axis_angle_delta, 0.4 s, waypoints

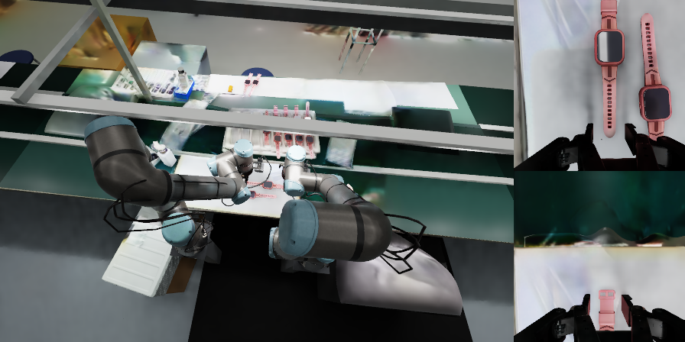R 319 -145 30, 0 0 -100, -100 3 0, 45. L 323 66 31, 1 0 -100, -100 2 -1, 46. Camera -159 -21 1058, 47 3 -88, 10 -99 2

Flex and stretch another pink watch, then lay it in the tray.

right position: -0.1 -0.1 -0.8; rotation: 0.24 0.77 0.60 0.6; gripper: 3.6
left position: -0.1 0.1 -0.9; rotation: 0.33 0.94 0.00 0.5; gripper: 3.0
